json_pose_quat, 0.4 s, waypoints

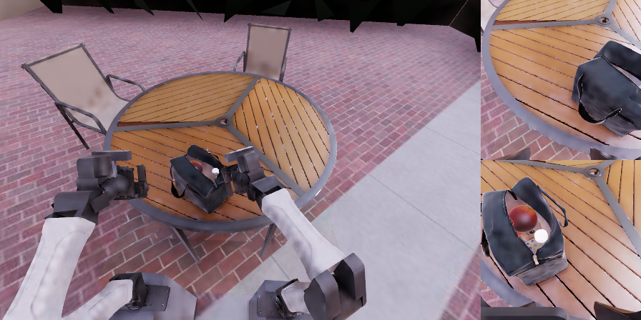R 342 -66 264, 66 33 -67, 44 -90 -1, 74. L 276 280 307, 76 7 -65, 10 -100 0, 74. Camera -56 -70 883, 65 0 -76, 5 -100 3
{"right": {"position": [0.342, -0.066, 0.264], "rotation": [0.097, -0.890, -0.205, -0.396], "gripper": 0.074}, "left": {"position": [0.276, 0.280, 0.307], "rotation": [0.020, -0.908, -0.043, -0.417], "gripper": 0.074}}

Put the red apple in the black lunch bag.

{"right": {"position": [0.333, -0.069, 0.264], "rotation": [0.103, -0.884, -0.224, -0.398]}, "left": {"position": [0.276, 0.279, 0.307], "rotation": [0.020, -0.907, -0.044, -0.418]}}
